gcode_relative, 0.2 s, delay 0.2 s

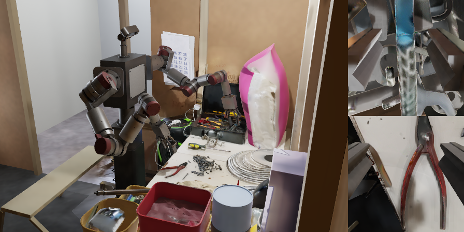R 346 -283 132, 18 45 -88, 90 -43 -4, 58. L 575 305 84, 24 12 -96, 95 -22 21, 39. Camera 902 -1736 881, -32 88 -34, 94 35 0

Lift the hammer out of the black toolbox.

T1 G91 G1 X0.0 Y0.0 Z0.0 A0.0 B0.0 C0.0 S57.9
T2 G91 G1 X-0.2 Y1.8 Z-0.6 A0.0 B0.0 C0.2 S0.0
